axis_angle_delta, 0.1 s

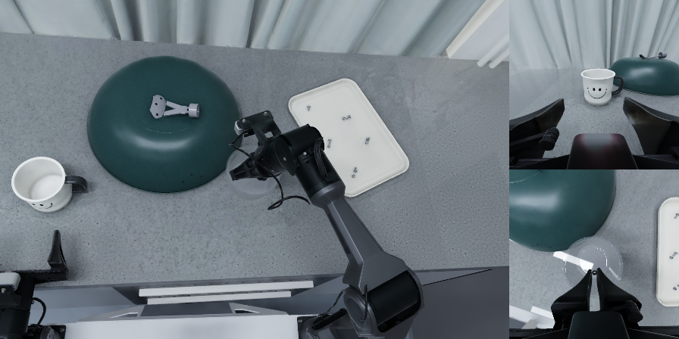R 331 -141 101, 26 11 -96, 40 -92 0, 7. L 184 300 69, 99 3 -12, 3 -100 -2, 100. Camera -4 4 847, 40 -17 -90, -4 -99 16

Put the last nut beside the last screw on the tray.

right position: 0.1 0.0 0.5; rotation: 0.31 -0.90 0.31 0.5; gripper: 0.2
left position: 0.0 0.0 0.0
